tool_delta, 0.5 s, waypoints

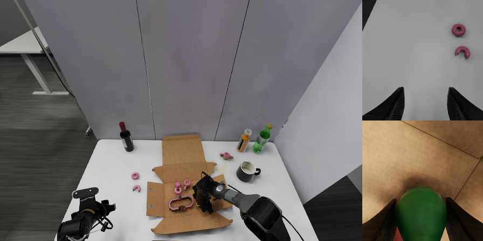R 110 919 320, 1 100 -1, 50 -1 -87, 44. L -315 728 251, -13 80 58, 98 0 21, 44. Camera 945, 1 71 71, 100 -1 0

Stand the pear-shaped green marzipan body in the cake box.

R501500508501500500494 L500500500500500500499
